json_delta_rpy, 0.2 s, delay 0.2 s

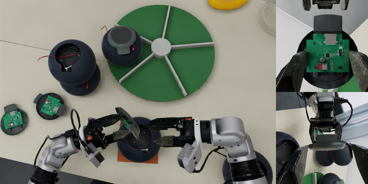R 250 -38 241, -18 93 -32, 34 37 86, 59. L 263 41 198, 46 -87 21, -34 -39 -86, 56. Camera 140 -23 842, 32 7 -95, 21 -98 0

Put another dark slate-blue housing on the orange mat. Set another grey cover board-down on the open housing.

{"right": {"position": {"x": -3.4, "y": 8.0, "z": -4.6}, "rotation": {"roll": -0.6, "pitch": 0.5, "yaw": 0.6}, "grip": 0.74}, "left": {"rotation": {"roll": 0.0, "pitch": -0.1, "yaw": 0.1}, "grip": 0.48}}
